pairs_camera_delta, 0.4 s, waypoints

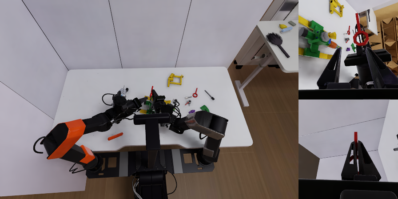R 22 -45 859, -29 -83 47, -25 54 80, 5. L -27 2 827, 68 -39 62, 51 -35 -78, 45. Camera 921, 1 -49 -87

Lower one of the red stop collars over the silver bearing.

R: rotation rx=-0.1 ry=+0.1 rz=-0.2 grip=-5 | L: position x=+6 y=-11 z=-10 rotation rx=-5.4 ry=+9.7 rz=-16.3 grip=-1
